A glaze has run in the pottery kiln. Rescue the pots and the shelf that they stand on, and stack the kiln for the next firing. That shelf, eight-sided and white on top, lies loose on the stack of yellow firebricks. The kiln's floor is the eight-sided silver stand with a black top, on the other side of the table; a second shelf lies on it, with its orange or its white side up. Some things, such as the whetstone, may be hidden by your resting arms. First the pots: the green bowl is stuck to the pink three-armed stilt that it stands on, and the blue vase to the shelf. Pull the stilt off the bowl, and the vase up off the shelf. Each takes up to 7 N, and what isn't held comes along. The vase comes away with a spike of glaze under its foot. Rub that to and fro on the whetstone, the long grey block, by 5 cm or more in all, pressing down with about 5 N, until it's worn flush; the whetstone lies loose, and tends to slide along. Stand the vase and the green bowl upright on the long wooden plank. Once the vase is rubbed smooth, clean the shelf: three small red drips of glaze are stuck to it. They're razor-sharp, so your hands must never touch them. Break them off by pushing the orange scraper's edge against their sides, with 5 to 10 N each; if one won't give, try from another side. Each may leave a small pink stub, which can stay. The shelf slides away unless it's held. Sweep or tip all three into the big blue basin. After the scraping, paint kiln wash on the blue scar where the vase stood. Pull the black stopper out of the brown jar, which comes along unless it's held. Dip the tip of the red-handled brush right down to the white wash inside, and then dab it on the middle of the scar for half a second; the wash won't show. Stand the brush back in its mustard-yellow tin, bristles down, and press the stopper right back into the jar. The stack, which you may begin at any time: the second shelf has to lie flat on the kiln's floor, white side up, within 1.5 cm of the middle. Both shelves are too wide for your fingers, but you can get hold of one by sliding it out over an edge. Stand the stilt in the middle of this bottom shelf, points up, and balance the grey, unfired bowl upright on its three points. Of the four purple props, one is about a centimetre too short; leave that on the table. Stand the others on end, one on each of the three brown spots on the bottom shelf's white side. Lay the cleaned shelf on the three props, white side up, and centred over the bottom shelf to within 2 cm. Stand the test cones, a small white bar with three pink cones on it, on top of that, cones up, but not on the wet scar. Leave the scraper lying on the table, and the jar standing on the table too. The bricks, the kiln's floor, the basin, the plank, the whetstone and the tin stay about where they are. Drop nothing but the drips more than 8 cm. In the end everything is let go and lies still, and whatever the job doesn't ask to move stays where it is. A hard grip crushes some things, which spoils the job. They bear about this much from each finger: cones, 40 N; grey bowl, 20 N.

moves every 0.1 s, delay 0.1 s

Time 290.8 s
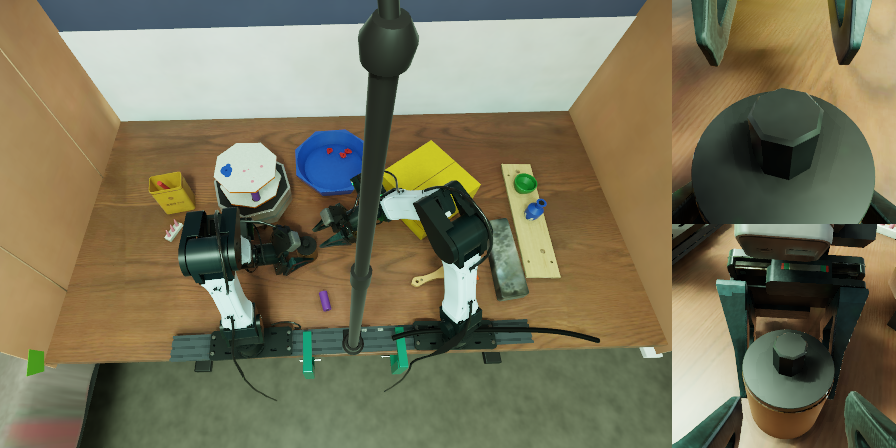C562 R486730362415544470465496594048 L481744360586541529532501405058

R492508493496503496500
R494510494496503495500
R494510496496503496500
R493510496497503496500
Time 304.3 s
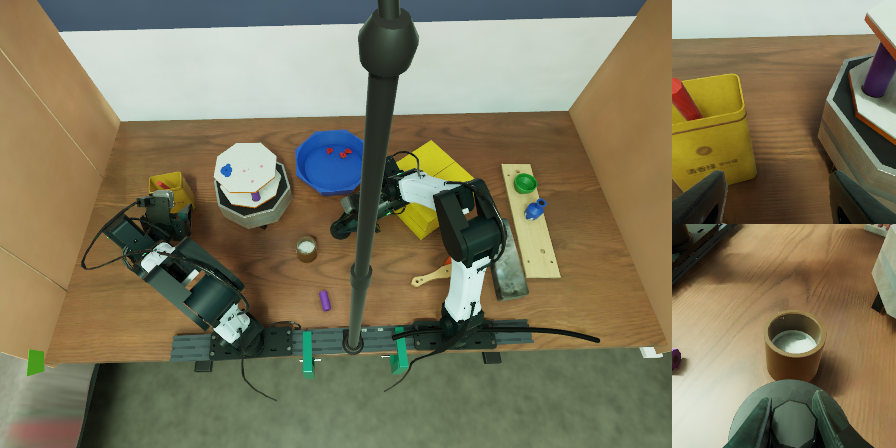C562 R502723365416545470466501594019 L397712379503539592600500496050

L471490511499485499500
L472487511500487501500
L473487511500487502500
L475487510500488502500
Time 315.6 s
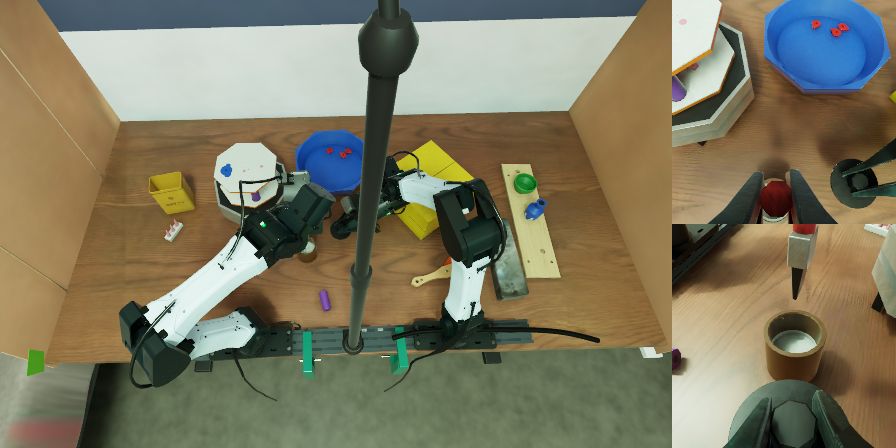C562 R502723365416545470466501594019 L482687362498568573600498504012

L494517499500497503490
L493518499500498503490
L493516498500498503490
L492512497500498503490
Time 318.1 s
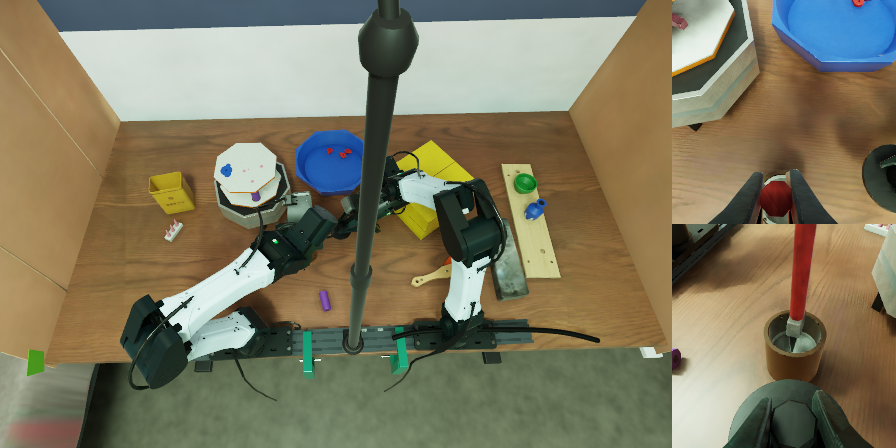C562 R502723365416545470466501594019 L480707362494568573600502506012

L503506501
L503506501
L502506500
L502506499
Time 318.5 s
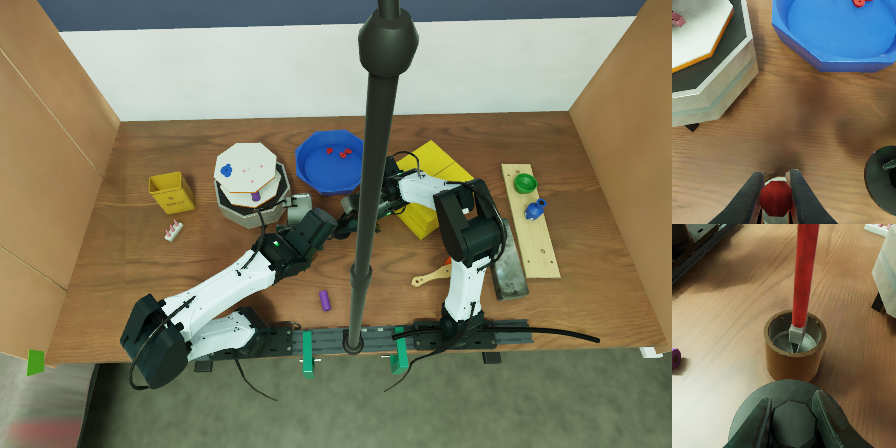C562 R502723365416545470466501594019 L480708362494567574600501507012

L502506499
L502506499
L502501499
L502495499
L502486499
L503477499
L505469501
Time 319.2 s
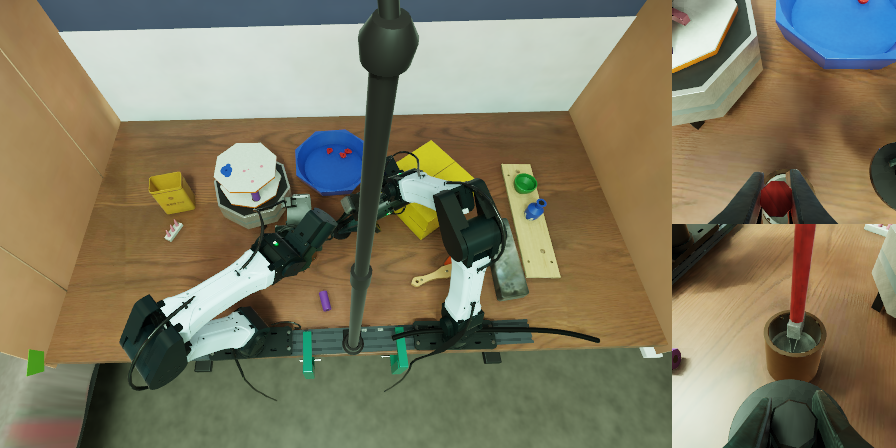C562 R502723365416545470466501594019 L478707361492569572600505507012

L508462505502501496490
L508460505502501495490
L508461505502501496490
L508471505502501496490
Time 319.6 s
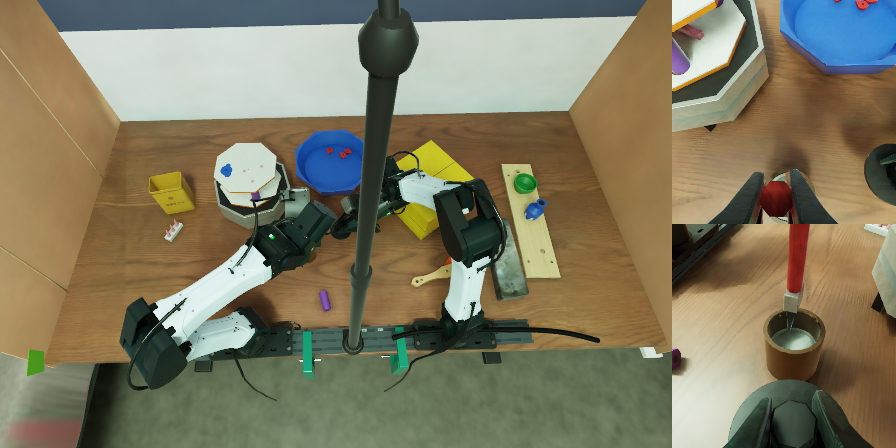C562 R502723365416545470466501594019 L478698361492569572600505506012

L508480505502501496490
L506487503501501497490
L506488503501501497490
L506488503501501497490
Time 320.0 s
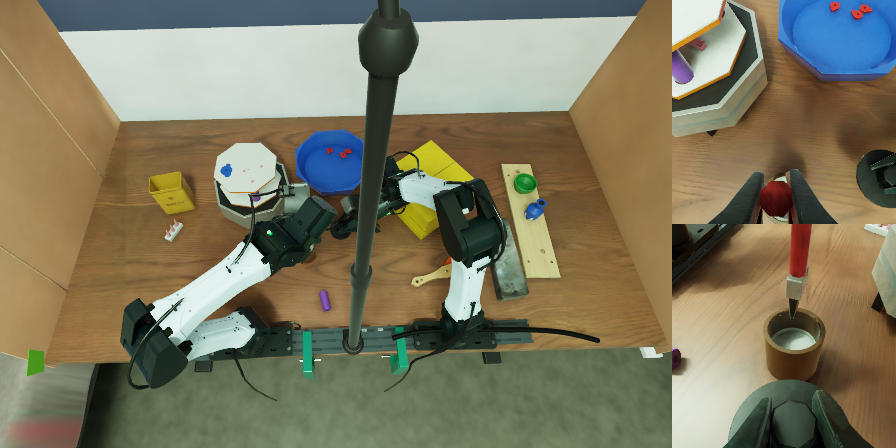C562 R502723365416545470466501594019 L479696361493568573600504506012

L506490502501501497490
L504495501
L502499500
hold
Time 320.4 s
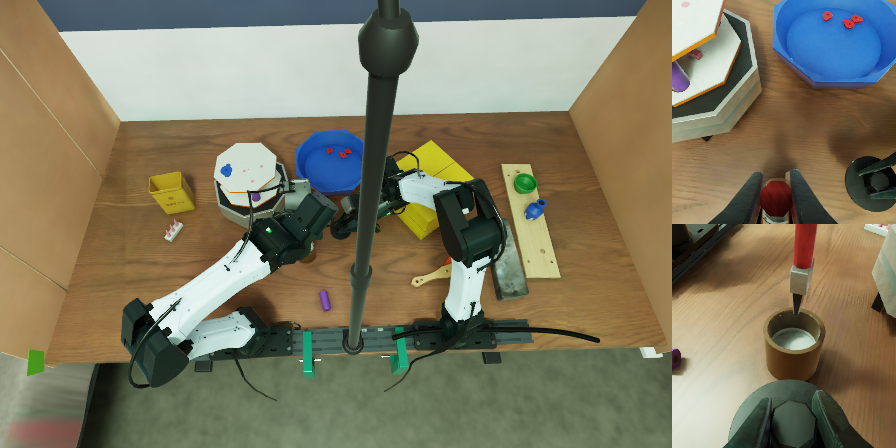C562 R502723365416545470466501594019 L480694362495568574600501506012

hold
hold
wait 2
L500488501
L501477501
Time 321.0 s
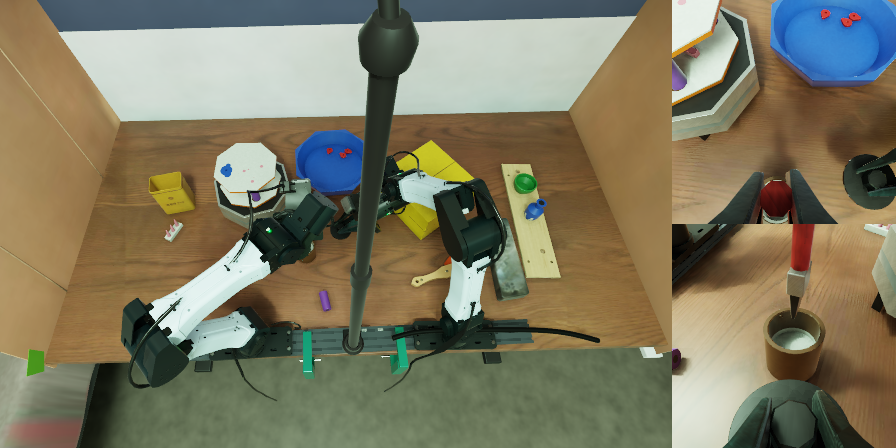C562 R502723365416545470466501594019 L480693361495568573600502505012

L490459510501498499490
L479449518501496499490
L470445524501496500490
L469447525501498501490
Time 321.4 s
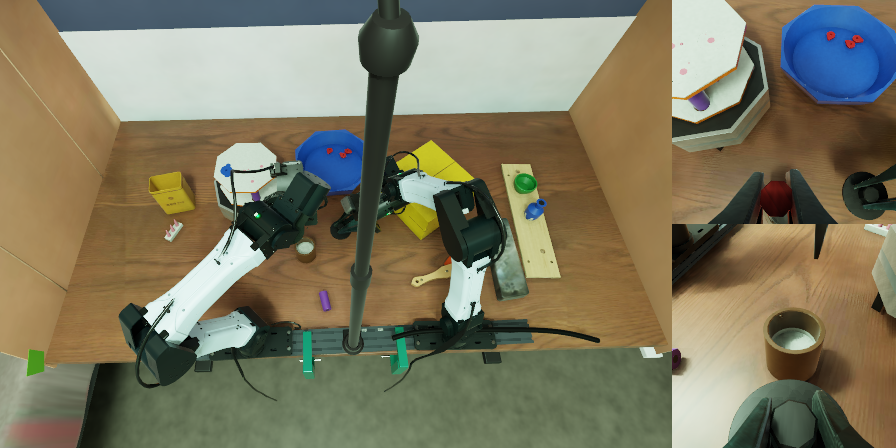C562 R502723365416545470467501594019 L474676366492567574599500511012

L468454526499500501490
L466459528499501501490
L469470527498502501490
L473479525498504501490
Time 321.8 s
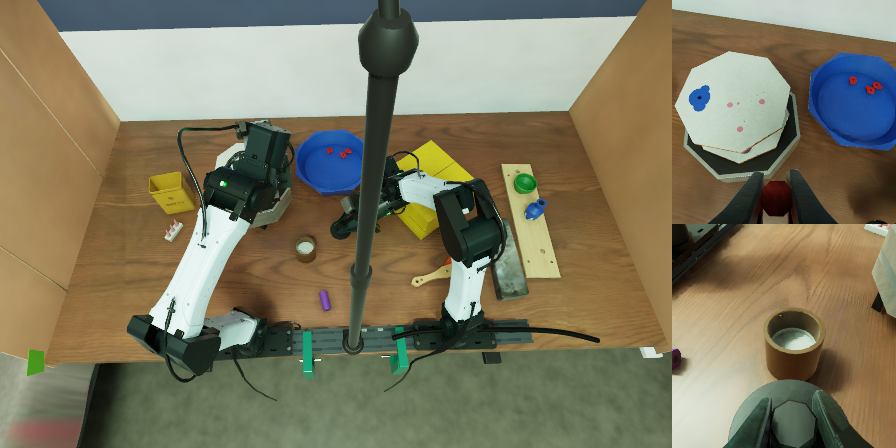C562 R502723365416545470467501594019 L461660376487566574598500518012

L476485523498504501490
L486491516498505501490
L485494516498504500490
L479496520499503500490
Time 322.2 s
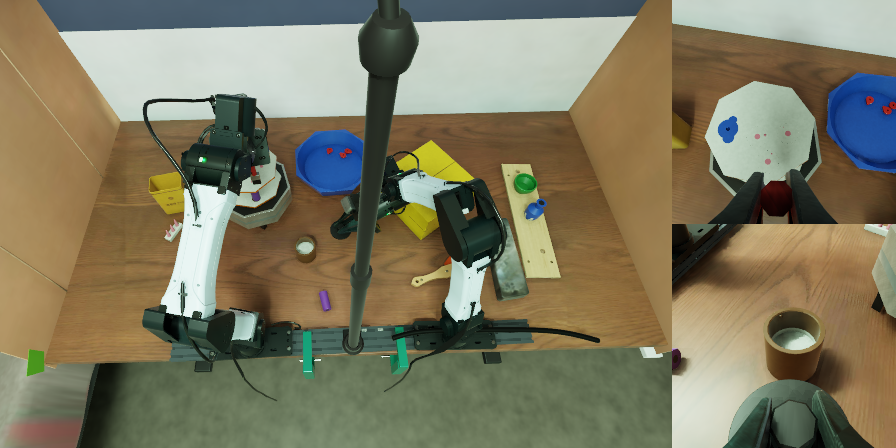C562 R502723365416545470467501594019 L453655383487567573599501517012

L471495525499501500490
L481498519
L482501520
L478503522500502499490
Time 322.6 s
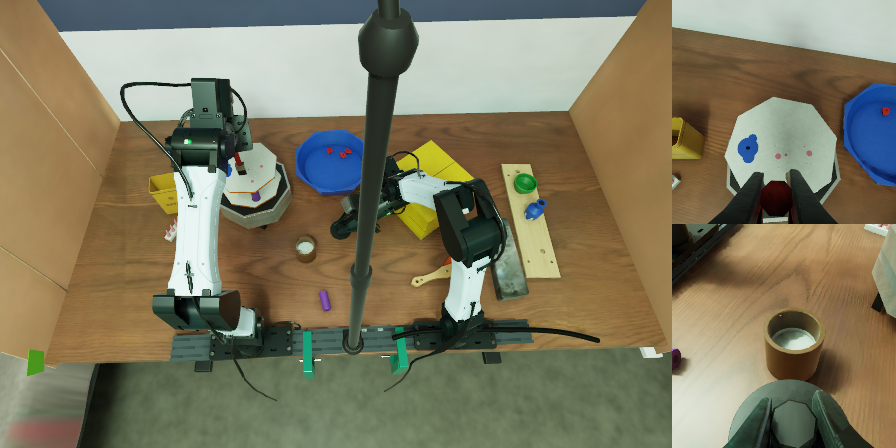C562 R502723365416545470467501594019 L444655389485568571598502519012

L470503528
L481504520
L484507519501502499490
L485506518
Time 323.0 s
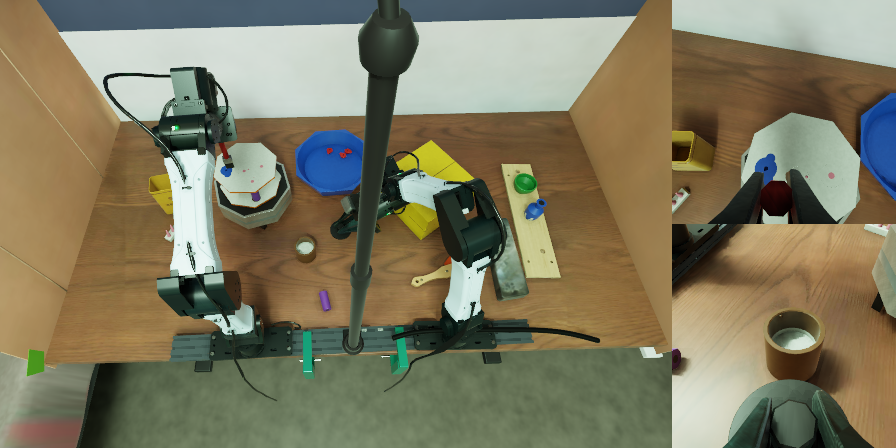C562 R502723365416545470467501594019 L435656396484568571598502520012

L481508519
L483513517
L486511515499501499490
L492505510
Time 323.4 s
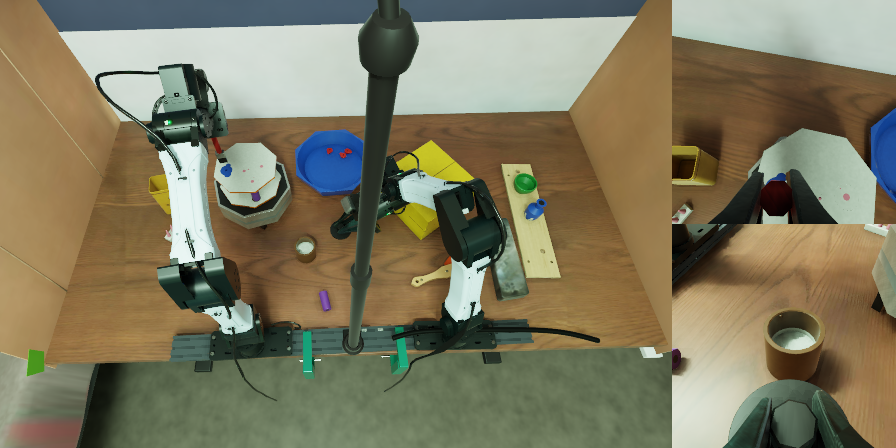C562 R502723365416545470467501594019 L429659401484569571598502521012

L496505506
L499505504
L499509502
L500515499
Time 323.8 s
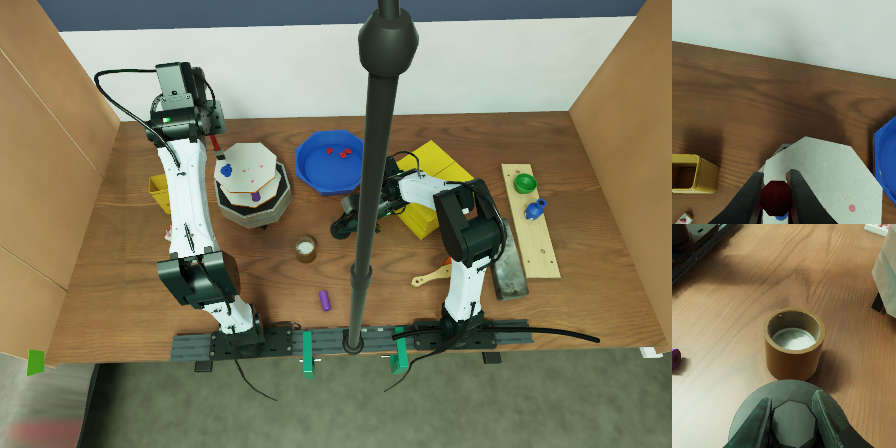C562 R502723365416545470467501594019 L428659404484567573598502520012

L501518497
L501514496
L502510495
L502506495
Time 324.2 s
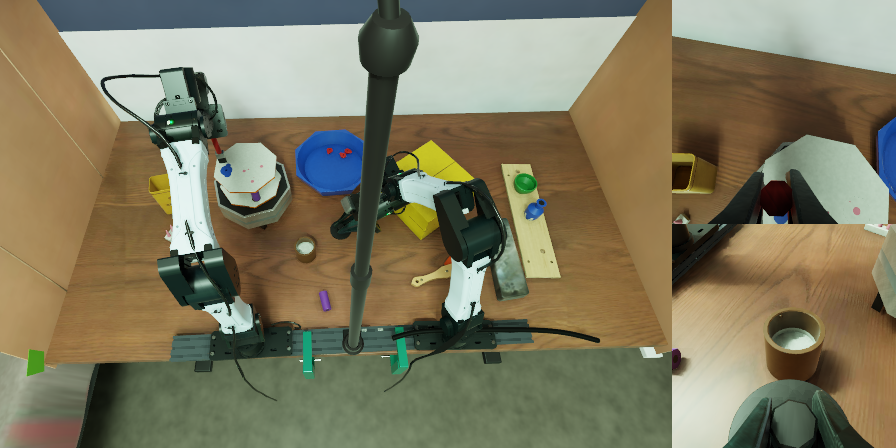C562 R502723365416545470467501594019 L428664404484568571598502520012

L502504495
L502504495
L502504495
L502504495
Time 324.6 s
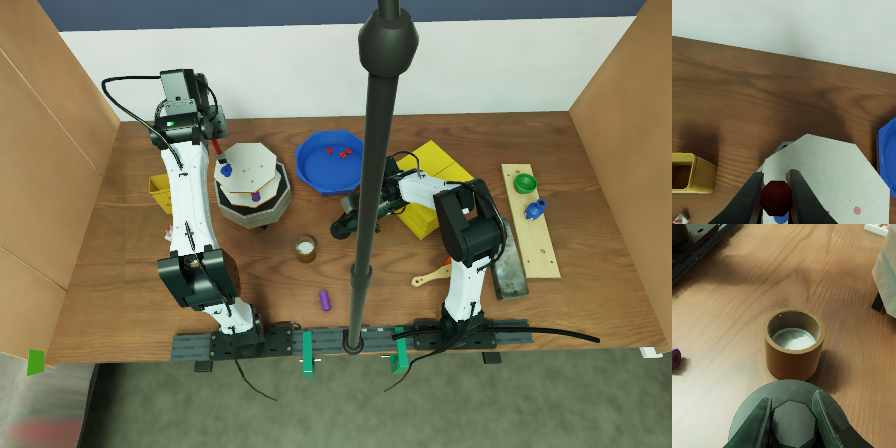C562 R502723365416545470467501594019 L428664404484568571598502520012

L501502497
L501502498
hold
hold
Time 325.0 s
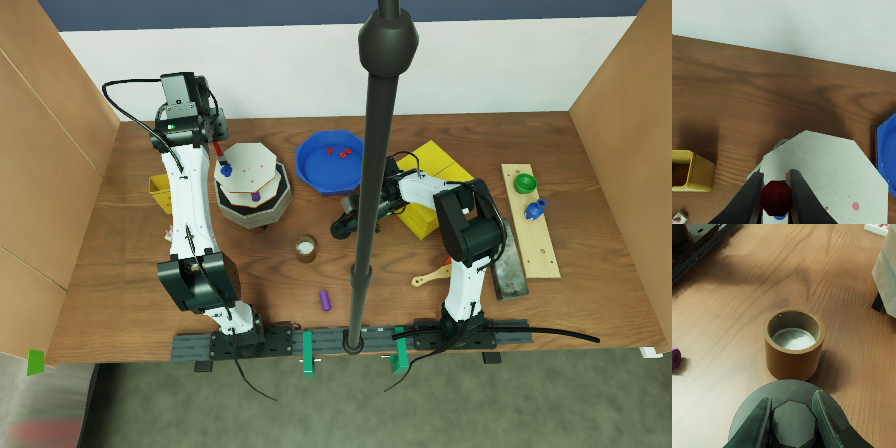C562 R502723365416545470467501594019 L429665403485568572598501519012

hold
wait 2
L499504500
L498509500
L498513500
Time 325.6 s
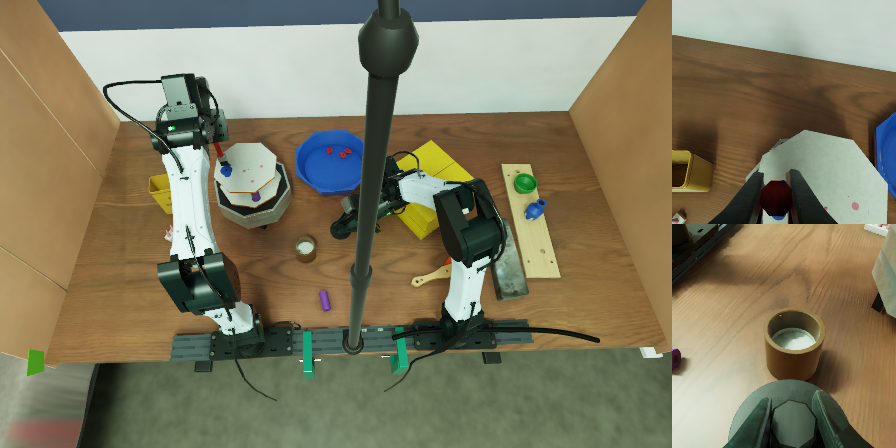C562 R502723365416545470467501594019 L429666403485568572598501519012

L498514499
L498512499
L499509499
L499507500
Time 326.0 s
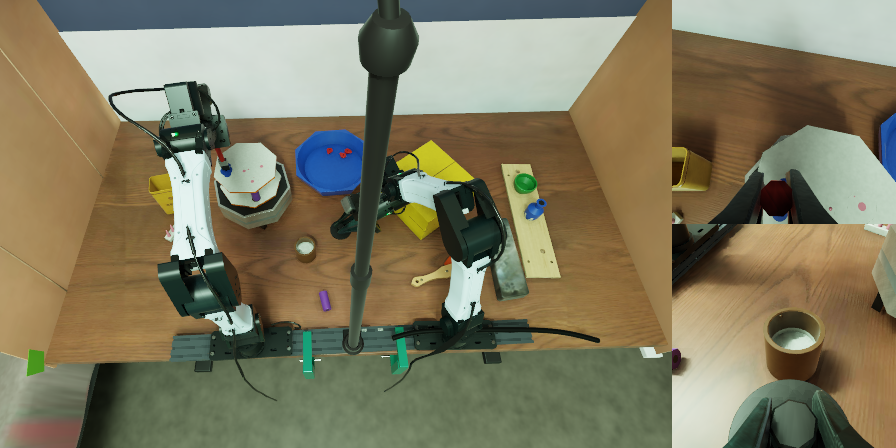C562 R502723365416545470467501594019 L428670403485568572598501520012

L500507500
L500505500
L500505499
L500505500
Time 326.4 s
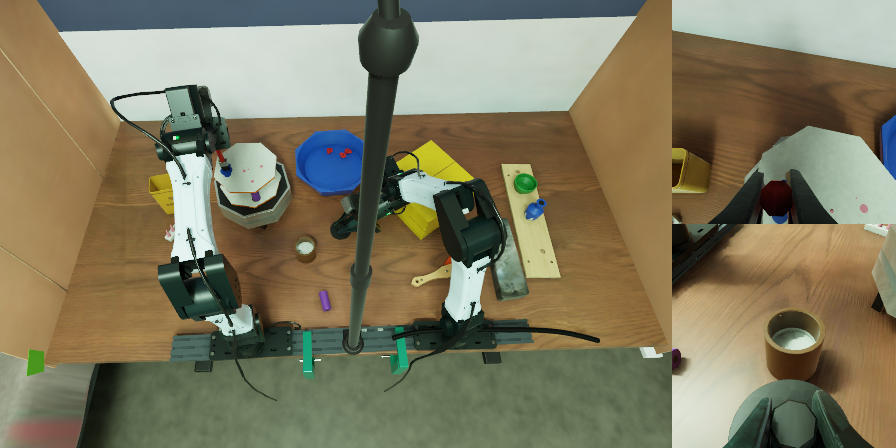C562 R502723365416545470467501594019 L428670403485567573598501520012

L500505500
L500505500
L500505500
L500505500
L499505500
L500499500
L500494500
L500484500
L499475501
L498476506
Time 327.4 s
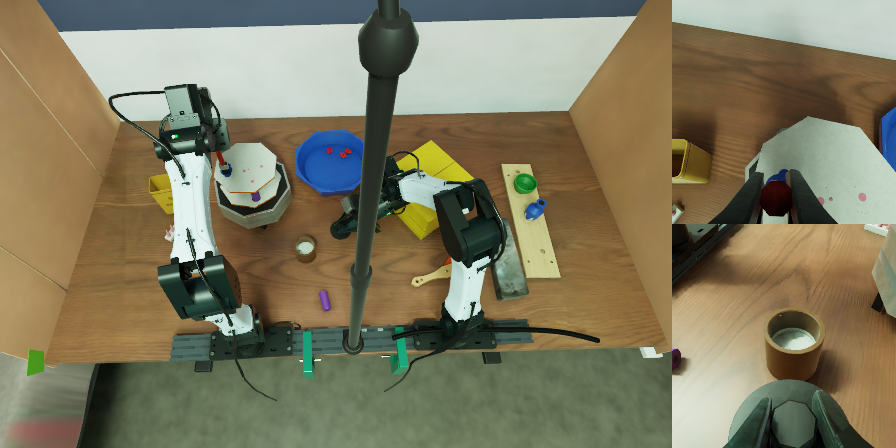C562 R502723365416545470467501594019 L429668401485570570598501520012

L498479507505500501490
L498487506504500501490
L498489505503500501490
L498489505
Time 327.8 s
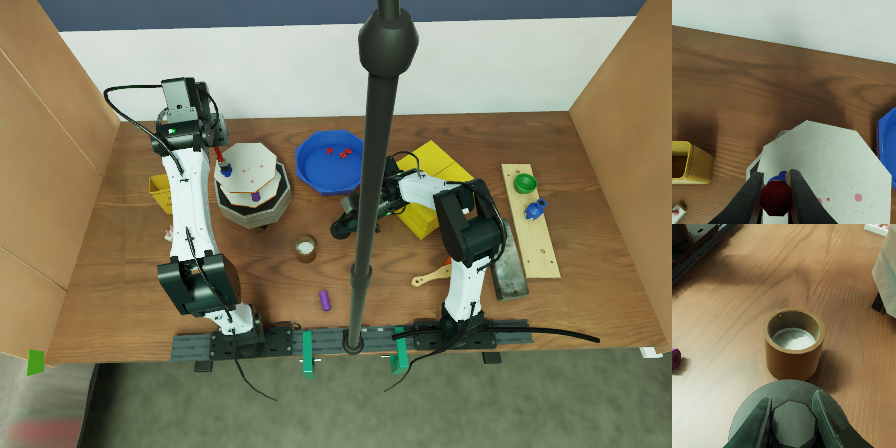C562 R502723365416545470467501594019 L428667401485569570598501520012

L498489505503500501490
L498489505
L499493504
L500496502
hold
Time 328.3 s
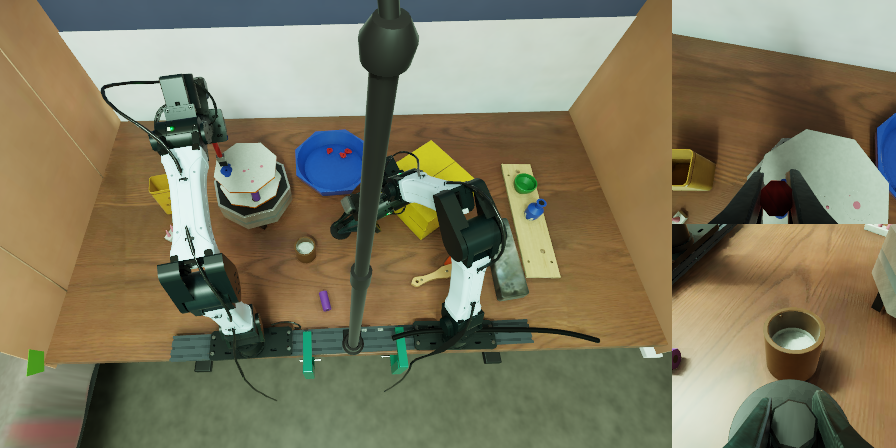C562 R502723365416545470467501594019 L428664403485568572598501520012

hold
hold
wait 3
R487499492 L500492501
R475498484500499500490 L499483501
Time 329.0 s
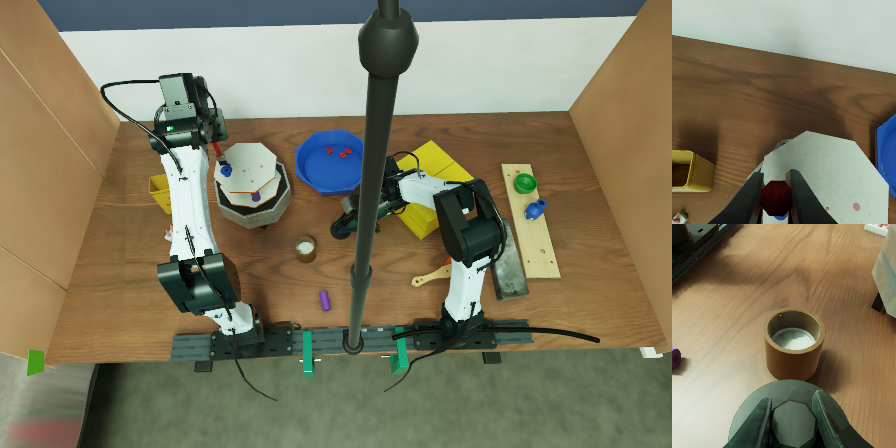C562 R501723367415545471467498594019 L428663403485568572598501520012

R478497481497499499490 L499485501
R475493481496499498490 L493487500
R472490488498501500490 L486490499
R468493488 L474490499
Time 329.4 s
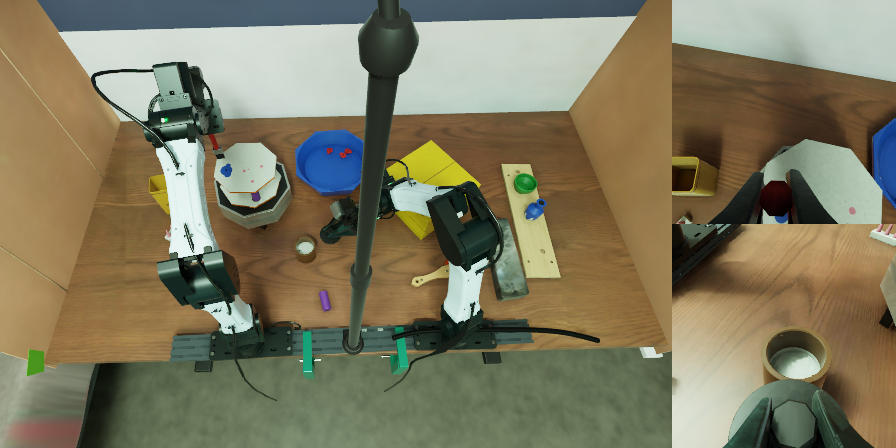C562 R492724363415544470465497594019 L426658403484567572598501521012

R468497486495502498490 L466488500
R477499490495503497490 L474492500
R480505492495503497490 L474499501500503500490
R479510493496503497490 L472505500499503500490
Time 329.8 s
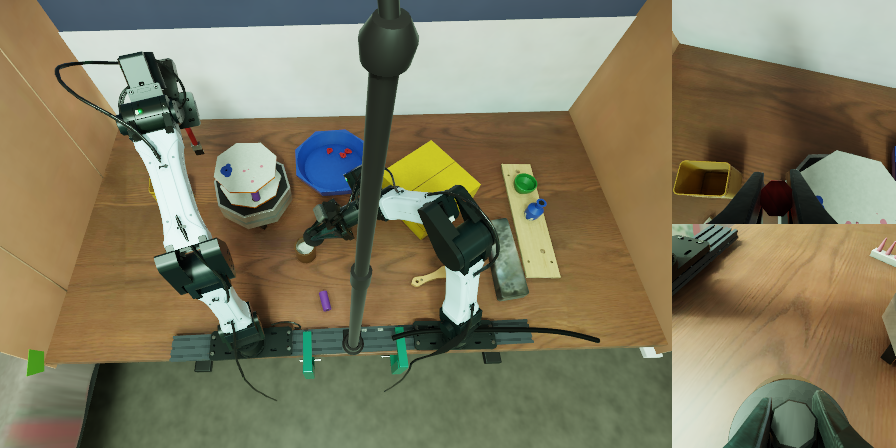C562 R483722360415542470465497594019 L414654403482567572597501523012

R479513493496503497490 L468508500
R487515493495502496490 L470516500498503499490
R495512495495502495490 L473524500497504498490
R499509497497502497490 L473529501497504498490
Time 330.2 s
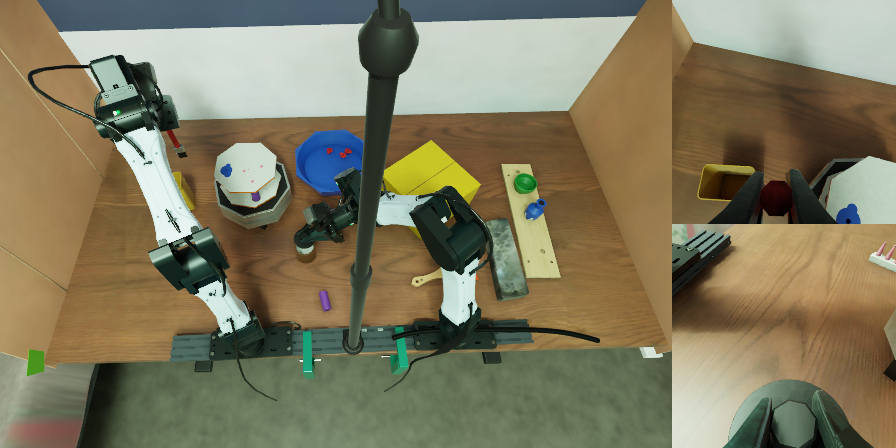C562 R478724359414542470466498594019 L402656403481567572597502524012

R498506497498501498490 L482530501496504497490
R499506496 L481536501496503497490
R499506496 L478536501497503497490
R499506496 L475536499497503497490
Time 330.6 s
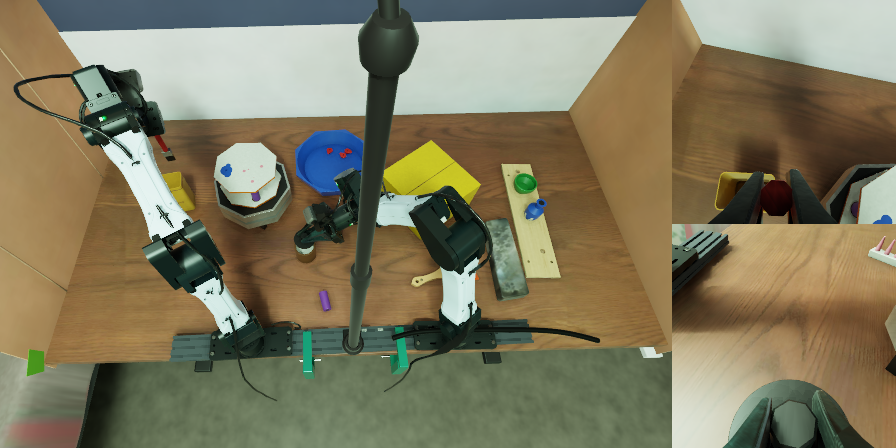C562 R478724359415543470467500594019 L393662404481567572597502524012

R499505498 L478535499497503497490
R499503499 L484533500497503498490
L489529500497503498490
L491526499497503497490
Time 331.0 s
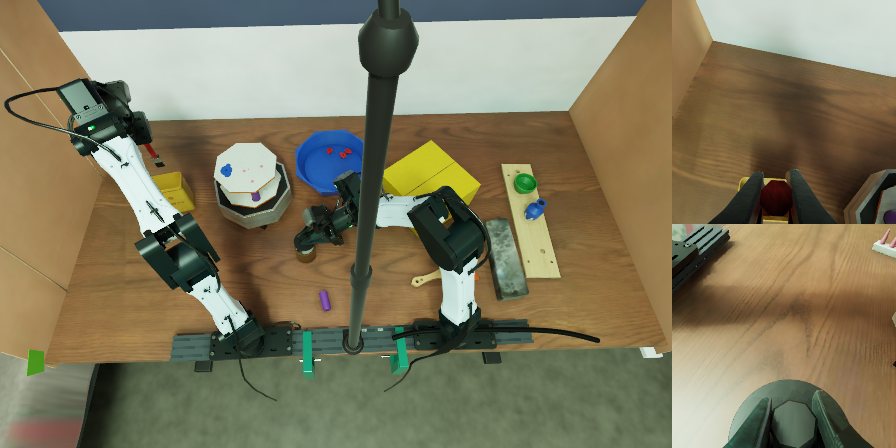C562 R477726359415543470467501595019 L385668404480567572597503524012

L493524499497503497490
L494523499498502497490
L496523499498502497490
L498522499497502497490
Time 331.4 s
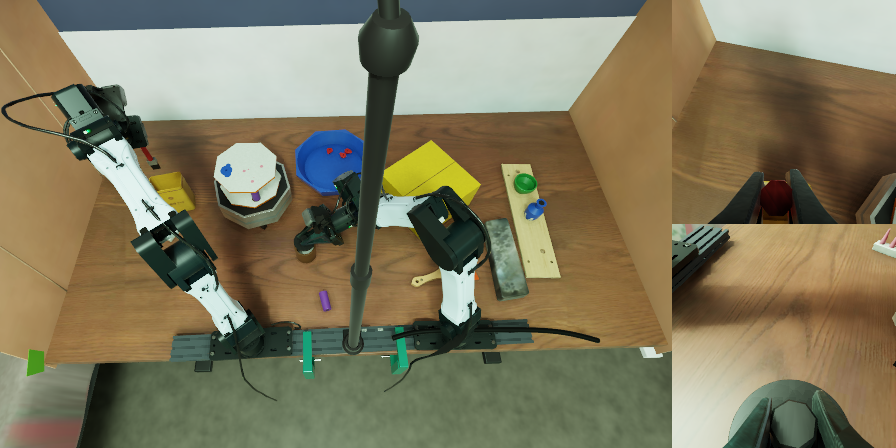C562 R477726359415543470467501595019 L382670404481566573597503523012

L500522499497502497490
L501523500498502497490
L502524499498502497490
L503521497498501497490
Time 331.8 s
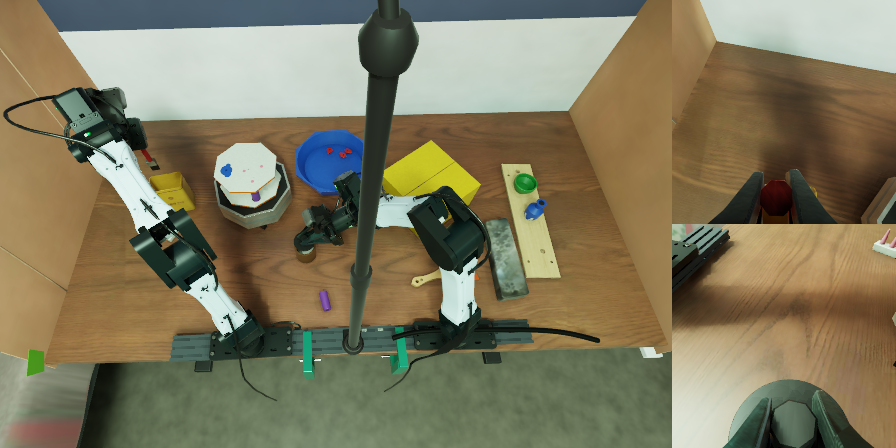C562 R477726359415543470467501595019 L381673405481566573597503523012

L504515496498501497490
L504511496498501498490
L504509496498501498490
L504508496
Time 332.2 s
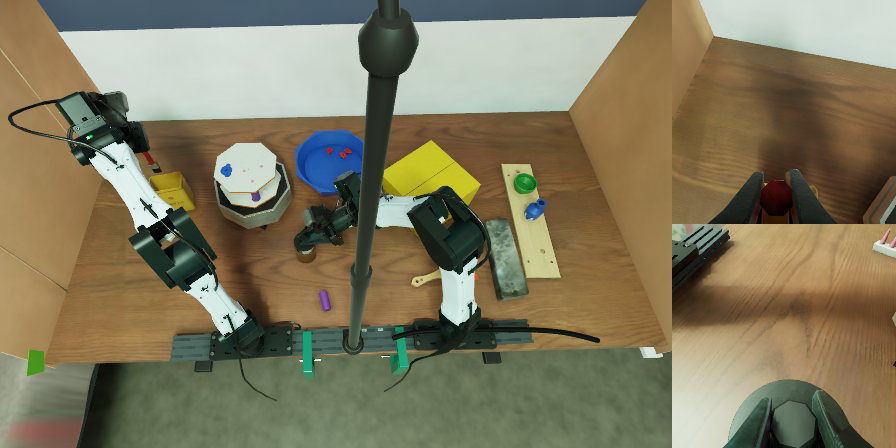C562 R477726358415543470467501595019 L381675405481567572597503523012

L504509496
L504507496
L504504497
L503499498
L502498498
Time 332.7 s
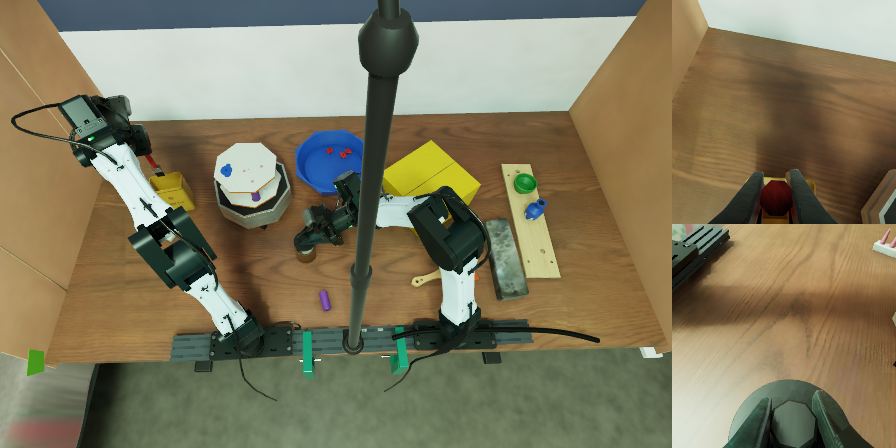C562 R477726358415543470467501595019 L382678404483568571598501522012

L502496498
L501496498
L501497498
L500498499
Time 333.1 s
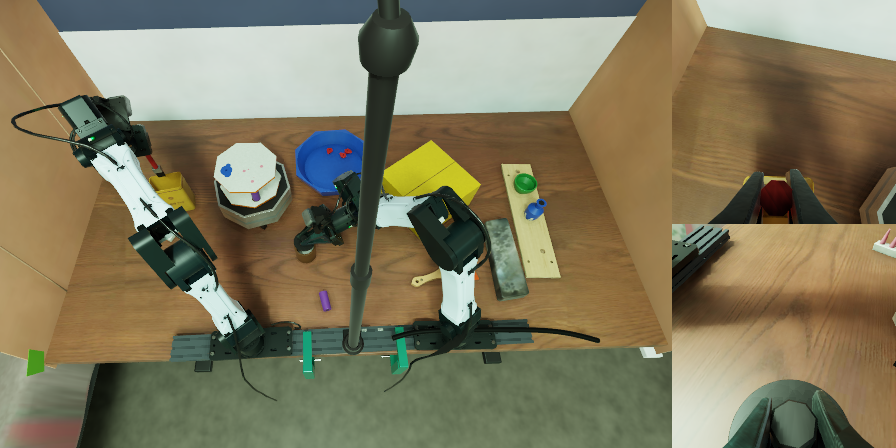C562 R477726358415543470467501595019 L382678404483568571598501522012

hold
hold
hold
R500502500 L500506501
R500504500 L500512501
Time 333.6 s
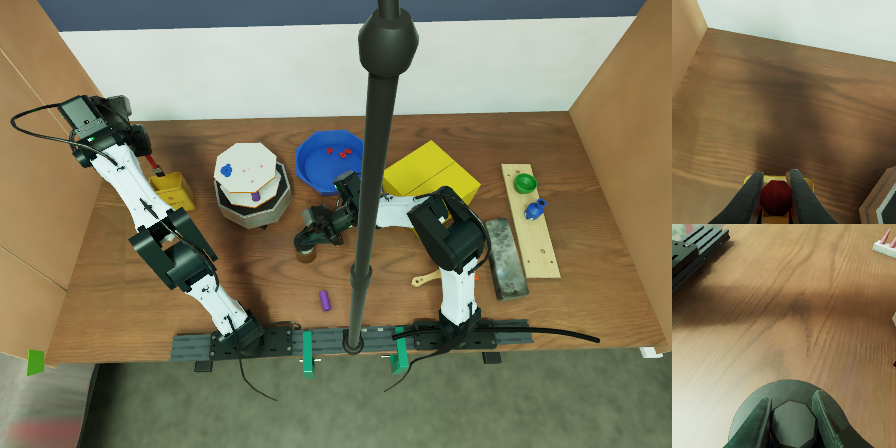C562 R477726359415543470467501595019 L382678403483568571598501522012

R500507500 L499524501
R501509500 L499532502
R501509500 L500537501
R501509500 L500539501
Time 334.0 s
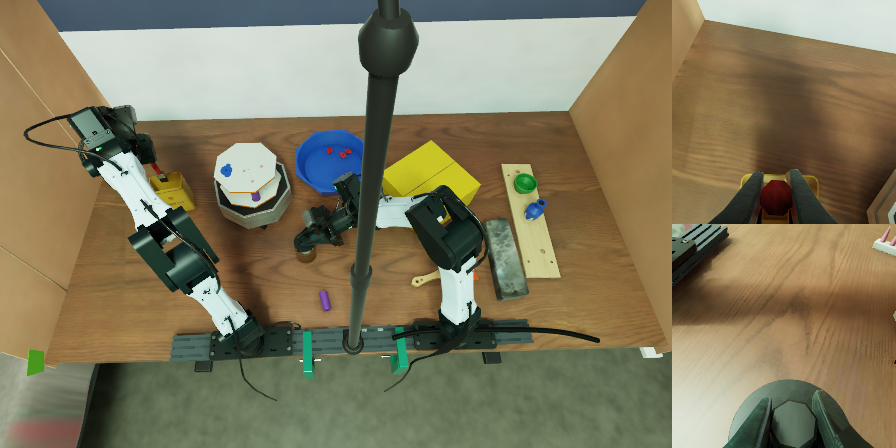C562 R477728359415543470467501595019 L382688404483568571598501522012

R501508500 L501534498503500500490
R501508500 L502528495507500501490
R502508500 L504525491509500501490
R503508501 L504524490510500501490
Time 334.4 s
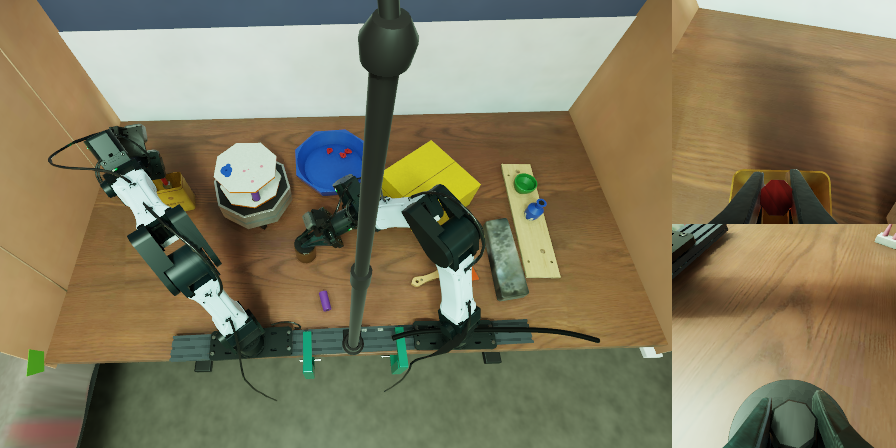C562 R477730359415543470467501595019 L381699402481562576598503521012

R503508501 L504525491509500499490
R504508501 L504524493507500498490
R504509502 L504520495505500498490
R505511502 L504515497505500498490
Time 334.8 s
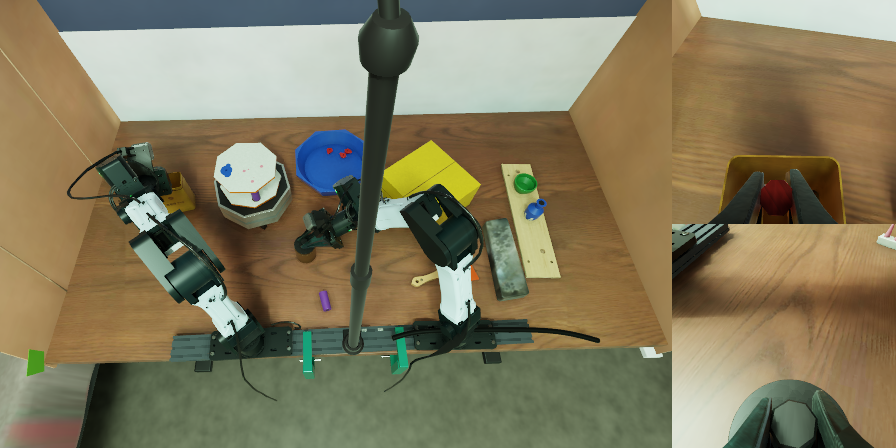C562 R477730358415542470467500594019 L382707399480555581598503521012

R506512503 L502511498504500498490
R506512503 L501507499503499498490
R506513502499501497490 L501506500
R506514502499501497490 L501507500
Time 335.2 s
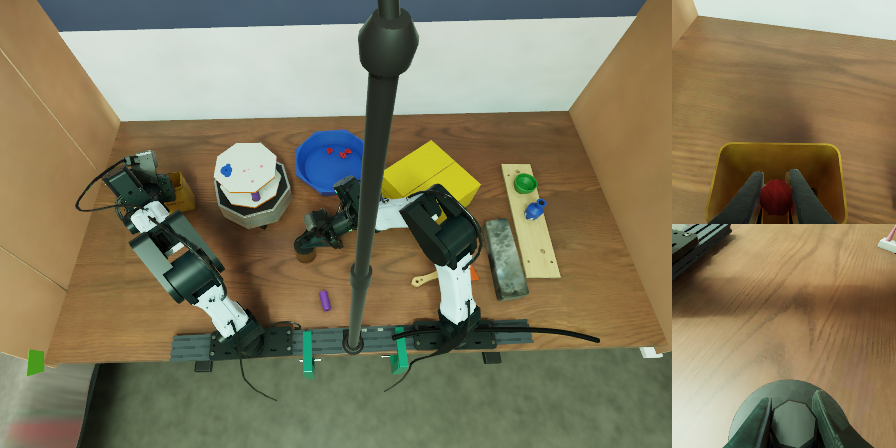C562 R477730358414541469466499594019 L383710399480552583598503521012

R507515502499502497490 L500509500502500498490
R507515502499502496490 L500509500
R506515501498502496490 L500511500
R506515502498502496490 L500511501
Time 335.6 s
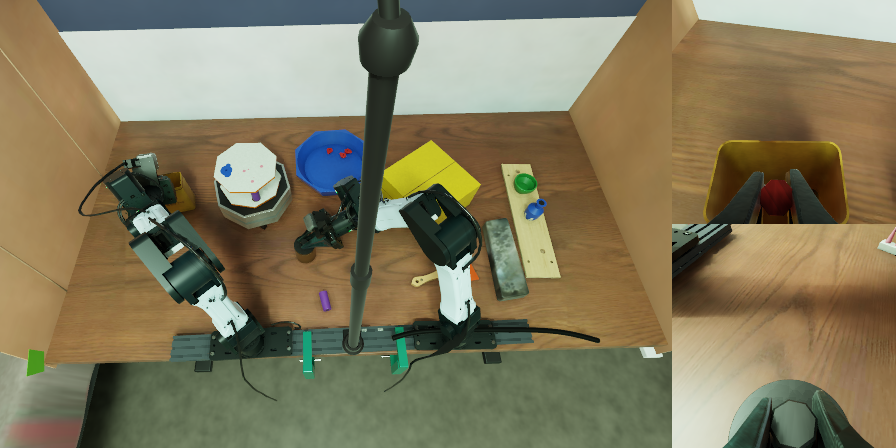C562 R477731358414541469465498594019 L383711398481550584598503521012

R506515502498502496490 L500509502
R506515502498502496490 L499508502
R506514502498502496490 L499508502
R506510502499502497490 L499508502
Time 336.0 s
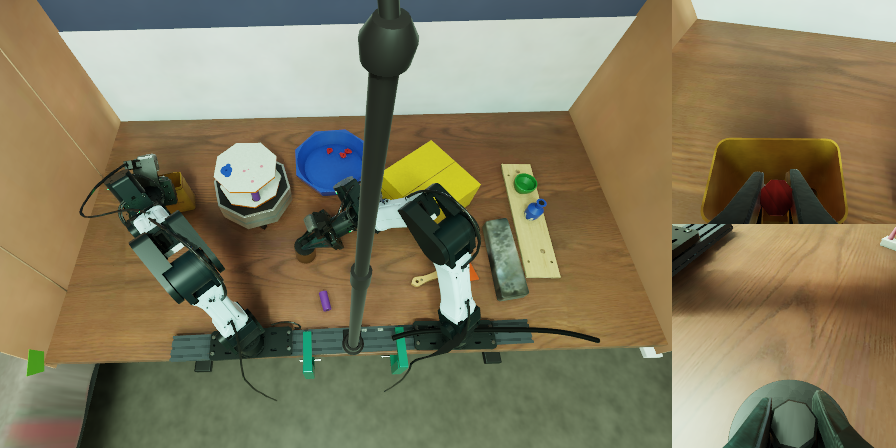C562 R478732358414541469465499594019 L383711398481550584598503521012

R505510502499502497490 L499508502
R504509502499502497490 L499509501
R503509501499502497490 L499508501
R503508502499502497490 L500505501
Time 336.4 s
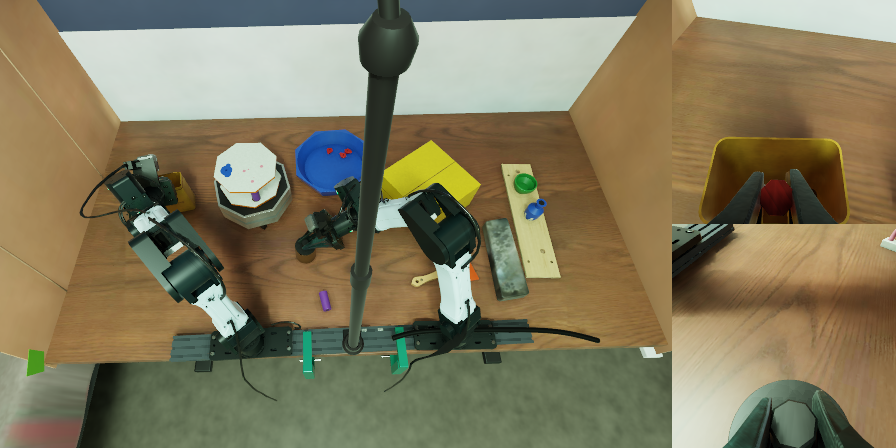C562 R478732358414541468465499594019 L383713398481551584598501521012

R503509502499502497490 L500502500
R503508502500502497490
R503509502499502497490
R503509502499502497490
R503508502499502497490
R503508502499502497490
R503508502499502497490
R503508502499502497490
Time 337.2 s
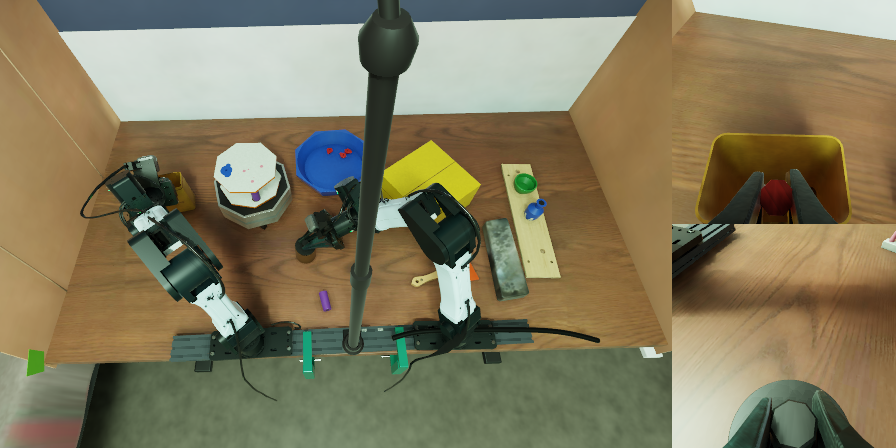C562 R478732358414540468464498593019 L383713398481551584598501521012

R500503501499503497514 L500500500500500500535
R498497499499503497500 L500500500500500500535
R498496499499503497506 L500501500500500500524
R497491502501502498500
R498488503501502498506
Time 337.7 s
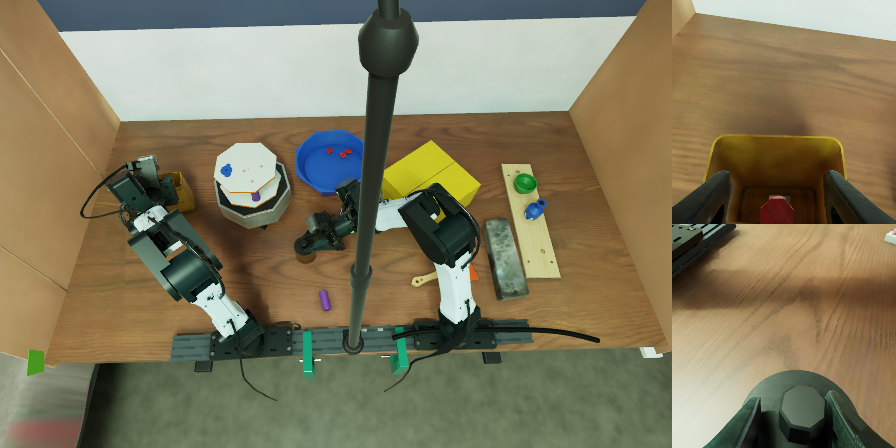C562 R479733358415542468465500594028 L383713399481551584598501521045

R498486503501502499508
R497478504503502500515
R496471505504502500511
R494466506505502501515 L502497493
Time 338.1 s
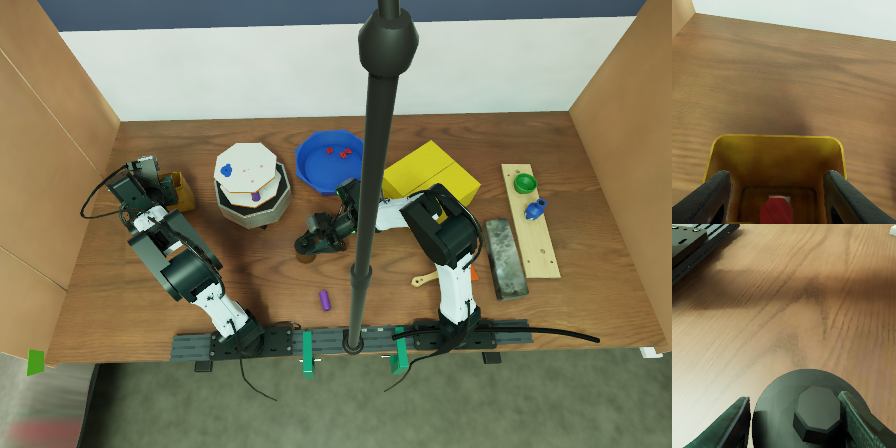C562 R480732356417544466466506594045 L383713398481551584598501521045

R492462509507502503511 L503493488
R491459509507501505506 L503489485
R490459510508500506500 L502483489502500503500
R489460509508500508500 L502479491503501504500
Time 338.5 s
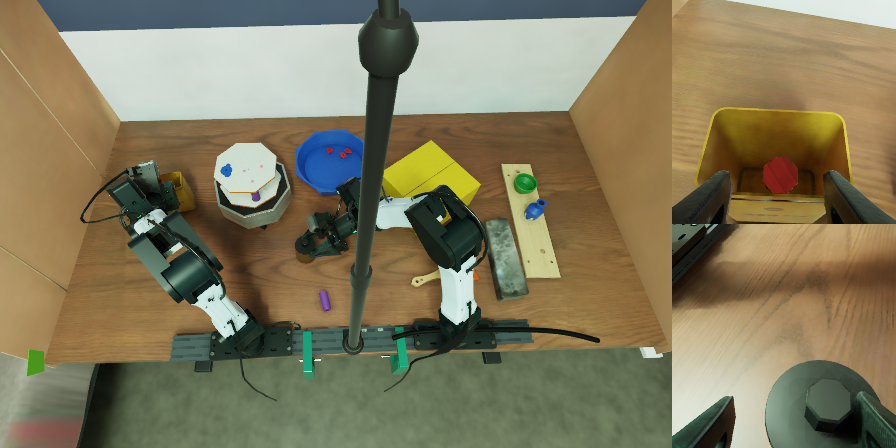C562 R481732356418548468468510594055 L383715395482553583597498523045

R488460509508499509500 L503481492502501503500
R488460508508499509500 L503482491501501503500
R488460507508499509500 L503482491502501503500
R488460507507499509500 L503482491502501504500
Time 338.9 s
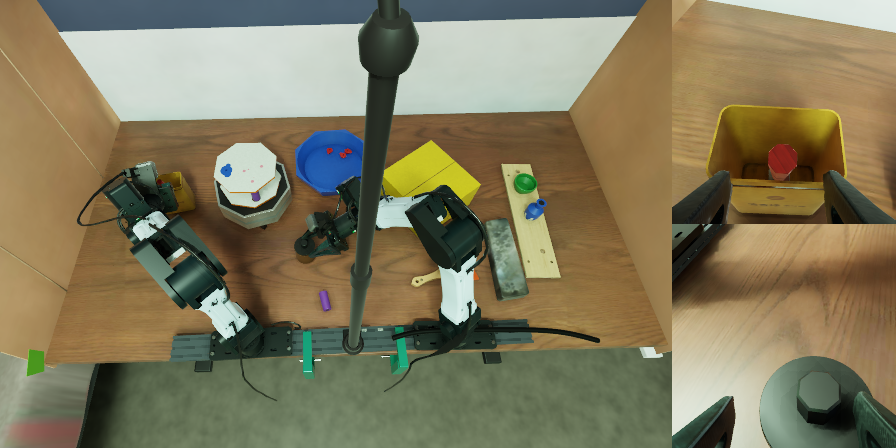C562 R481731357418548469469509595055 L384713393482553583597499523045

R489463506507498509500 L503484491502501503500
R492474502504498507500 L503485493501501503500
R496487498501498504500 L503486495501501503500
R498496495 L502487497501501503500
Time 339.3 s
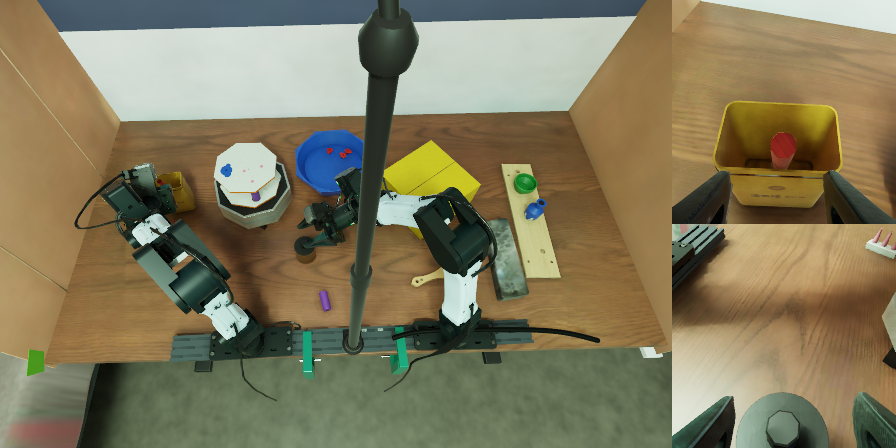C562 R479723359415545472469500595055 L384711391482553583597499523045

R499498496 L502488498502501503500
R499498497 L501488498502501503500
L501488498502501503500
L501489499502501503500
